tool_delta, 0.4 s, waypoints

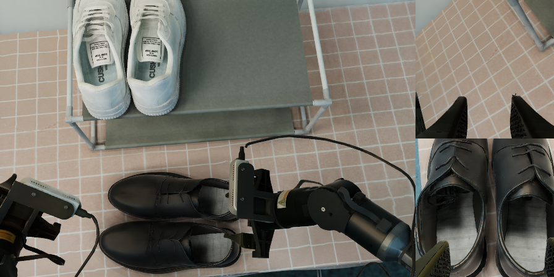R 45 796 99, -62 79 2, 5 1 100, 64. L -296 702 133, -15 67 72, 80 52 -31, 28. Camera 956, 0 96 29, 100 0 0

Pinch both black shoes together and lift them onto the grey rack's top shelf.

R493501517499503503501 L499500502499499500499
